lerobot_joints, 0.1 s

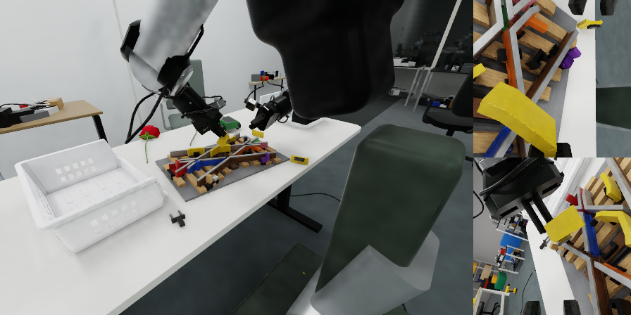R joints -49 -56 91 -70 -15 -56 -9, 239 -112 148, 8 97 -24, 49 -25 -83, 19. L joints -58 25 -41 -60 84 86 138, 274 25 140, -48 -48 -73, -82 -5 57, 9. Camera -295 509 447, 62 -62 -48, -70 -71 0
{"right_j1.pos": -48.6, "right_j2.pos": -56.2, "right_j3.pos": 90.6, "right_j4.pos": -69.6, "right_j5.pos": -14.8, "right_j6.pos": -56.2, "right_j7.pos": -9.3, "right_grip.pos": 21, "left_j1.pos": -57.7, "left_j2.pos": 25.0, "left_j3.pos": -41.1, "left_j4.pos": -60.0, "left_j5.pos": 84.3, "left_j6.pos": 85.8, "left_j7.pos": 138.1, "left_grip.pos": 10}

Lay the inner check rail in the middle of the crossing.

{"right_j1.pos": -47.3, "right_j2.pos": -56.9, "right_j3.pos": 89.7, "right_j4.pos": -70.1, "right_j5.pos": -14.7, "right_j6.pos": -54.9, "right_j7.pos": -12.5, "right_grip.pos": 21, "left_j1.pos": -58.9, "left_j2.pos": 25.4, "left_j3.pos": -44.5, "left_j4.pos": -64.6, "left_j5.pos": 79.5, "left_j6.pos": 84.9, "left_j7.pos": 138.5, "left_grip.pos": 0}
